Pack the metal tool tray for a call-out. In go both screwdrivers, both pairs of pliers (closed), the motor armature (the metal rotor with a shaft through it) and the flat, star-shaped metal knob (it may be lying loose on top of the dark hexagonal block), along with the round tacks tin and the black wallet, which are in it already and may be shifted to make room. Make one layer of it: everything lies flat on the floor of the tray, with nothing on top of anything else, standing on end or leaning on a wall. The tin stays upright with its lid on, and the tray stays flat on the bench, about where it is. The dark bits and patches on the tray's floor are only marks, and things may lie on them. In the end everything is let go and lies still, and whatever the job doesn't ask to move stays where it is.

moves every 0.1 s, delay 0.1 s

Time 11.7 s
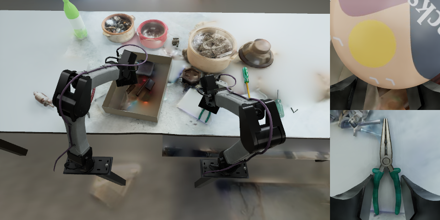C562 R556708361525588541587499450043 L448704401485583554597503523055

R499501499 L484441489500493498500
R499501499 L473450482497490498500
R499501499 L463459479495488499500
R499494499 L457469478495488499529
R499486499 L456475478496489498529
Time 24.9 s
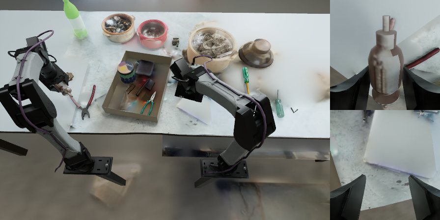C562 R532685363520587544594495468070 L376683378474595519566502576047

R528484508506496503500 L533475496506500504490
R530486507506495503500 L533477494506500504490
R537487504505496503500 L538478492505500504490
R530485506506497503500 L533478492505500503490
R528484507507495503500 L533477492505500503490
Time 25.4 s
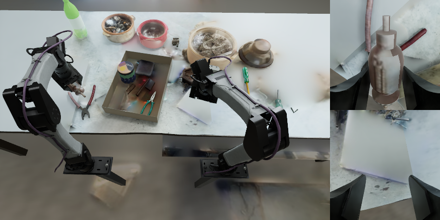C562 R546684362519587545595496468070 L390682379475594522568501573047

R530486507506494502500 L533478491505499503490
R537487506506495502500 L537479489505499504490
R530486508507496502500 L532479489505500503490
R529486508507494502500 L532479489504500502490
R531486508507494502500 L531479489504499503490
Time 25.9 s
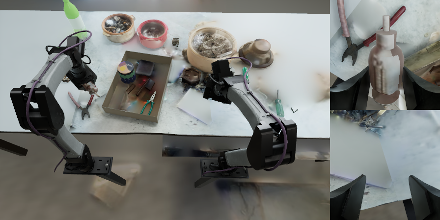C562 R561684361517587546595497470070 L408682379477594525571499570047

R537486507507494502500 L535479489504499503490
R530485508507495501500 L530478490504500503490
R528485508508493501500 L530478491505499502490
R531485509508493501500 L529478493505499502490
R538486508508494501500 L534478495505499502490
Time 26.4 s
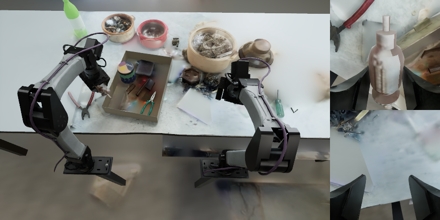C562 R576685359515587547596498472070 L423682377477594525573500568047

R531485509508494500500 L529478497505500502490
R530485509508493500500 L529484499504500502490
R533486509508492500500 L527492498503499503490
R541487509508493500500 L530497498503499503490
R533487510508494500500 L525494498503500502490
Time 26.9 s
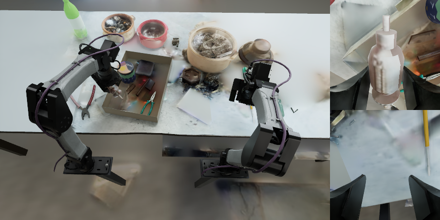C562 R591685357515586548596499472070 L438683375478594527575499566047

R532487513508493499500 L514501500504499502490
R535484515508492499500 L504510504505498502490
R544483516509493499500 L501520505505498502490
R538481517509494498500 L499520504504498502490
R537481516509493498500 L500514505505499502490
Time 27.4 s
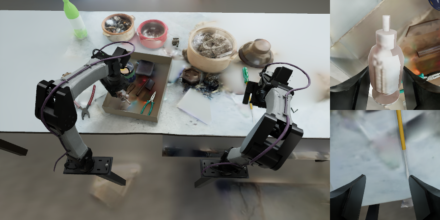C562 R605686355512586549597501474070 L442692373477594524575501566047

R539481515509493497500 L501505508507500501490
R547481514509494498500 L501503508507500501490
R539483512508495498500 L500500506506500502490
R538483512508494498500 L499501505505500502490
R539484511507493498500 L499501504504501503490
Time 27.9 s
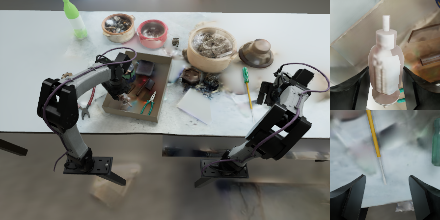C562 R619686356511585552597501477070 L443697374478594526574499567047

R545484510507494498500 L498503503504501503490
R537486507506495499500 L498501503504501503490
R534488505505494500500 L498500503504501503490
R536488506505494500500 L498499504504501502490
R544488505505495500500 L498500504504501502490
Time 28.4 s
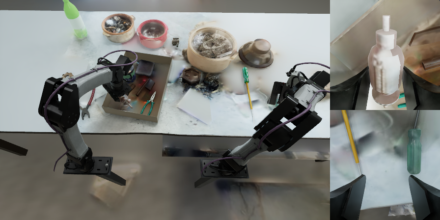C562 R633686356511583555598500480070 L443700375478594526574499567047

R535489503505496500500 L498499503504501503490
R525501505504495501500 L498498502504501503490
R516510508504495501500 L498497502504501503490
R516515510504496501500 L498497502504501503490
R518513510505497500500 L498496503504501503490
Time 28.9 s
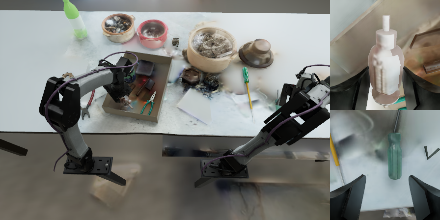C562 R644690356508583555598502483070 L443703375478594526574499567047

R520507510506498498500 L498495503504500503490
R517500510507499497500 L498496503504500503490
R513495509506499498500 L498496502503500503490
R510493508506499498500 L497499499502501502490
R508494507505499499500 L497500497500501502490
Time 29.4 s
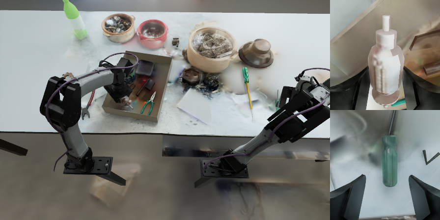C562 R647694357508583555599501484070 L443704375478594526574499567047

R508494507505499499500 L497501495499502502490
R507494506505499500500 L498500495499502501490
R507494506505499500500 L498500494498502501490
R507494506505499500500 L499501493497502500490
R507494506505499500500 L499499494498502500490
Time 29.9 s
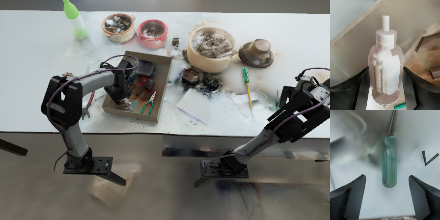C562 R647694357508583556599501484070 L443707373477594524574501567047

R507494505504499500500 L500498494498502500490
R507494505504499500500 L500498494498503500490
R507494505504499500500 L500498494498503500490
R507494505504499500500 L499498494
R507494505504499500500 L500498494
R507494505504499499500 L500498494
R506494505503499499500 L500498494498503500490
